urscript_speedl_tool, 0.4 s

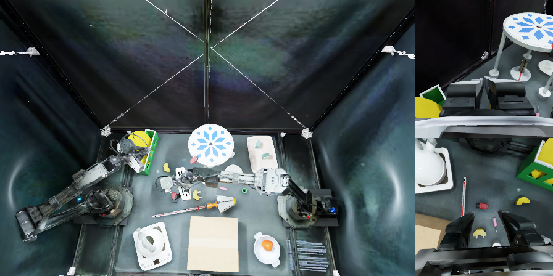R -142 1134 263, -51 85 -11, -23 -1 97, 55. L -259 979 411, 64 46 62, 70 -1 -72, 0. Camera 1250, 1 90 43, 100 -1 0

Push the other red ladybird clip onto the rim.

speedl(in_tool([-0.014, -0.006, 0.059, -0.09, -0.01, 0.10]), a=5) # right
rq_move(43) # right
speedl(in_tool([0.000, 0.000, 0.000, 0.00, 0.00, 0.00]), a=5) # left
rq_move(255) # left
